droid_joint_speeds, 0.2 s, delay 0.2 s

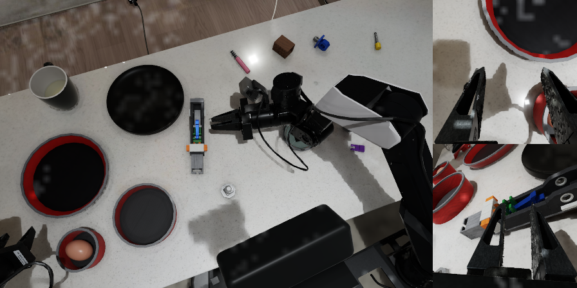R joints 17 129 -57 -67 53 9, 435 -61 59, 31 94 -17, 80 -35 -49, 21. L joints 26 88 -37 -18 -30 18, 361 406 98, 68 -16 -72, -15 -99 7, 49. Camera 186 51 718, 29 -13 -95, -41 -91 0

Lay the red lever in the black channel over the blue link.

[0.00, 0.00, 0.00, 0.00, 0.00, 0.00, 0.80, 0.39, 0.18, -0.18, 0.20, -0.08, 0.23, 0.50]
